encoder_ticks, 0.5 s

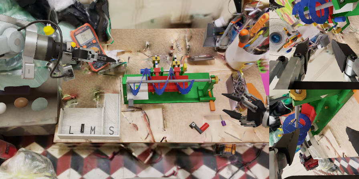R joints -21 17 -64 88 147 -20 -26, 406 -245 130, 53 70 -47, -43 -25 -87, 69. L joints -17 -36 82 -75 79 -26 -45, 504 130 231, 12 -87 -49, 50 48 -72, 35. Camera 103 46 844, 44 1 -90, 1 -100 -1
1810,2238,1324,3054,3723,1818,1749,69,1854,1639,2976,1199,2942,1755,1538,35

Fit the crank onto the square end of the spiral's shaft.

1882,2227,1334,3223,3795,1963,2126,71,1854,1639,2976,1199,2942,1755,1538,36
